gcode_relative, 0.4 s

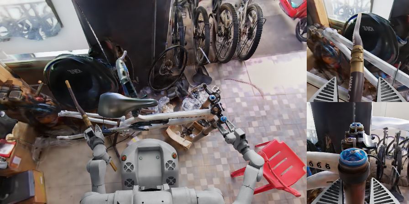R 471 -461 1122, 87 34 -37, 36 -93 -1, 51. L 451 389 1072, 65 39 -65, 53 -85 2, 74. Camera 18 7 2434, 42 -2 -91, -3 -100 1

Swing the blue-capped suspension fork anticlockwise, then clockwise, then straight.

T1 G91 G1 X4.5 Y-6.7 Z0.8 A0.0 B-0.1 C2.4 S51.0
T2 G91 G1 X0.0 Y0.0 Z0.0 A0.0 B0.0 C0.0 S73.8
